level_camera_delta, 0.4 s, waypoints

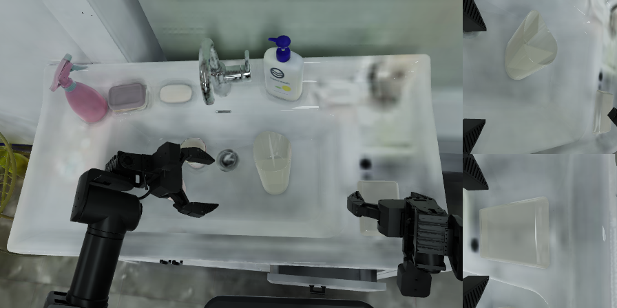R 218 853 210, 2 86 51, -100 -1 5, 108. L -151 891 260, 72 69 6, 10 -2 -99, 108. Camera 866, -13 93 35, 99 14 0

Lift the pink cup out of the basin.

R500500500500500500500 L345520521493475538499
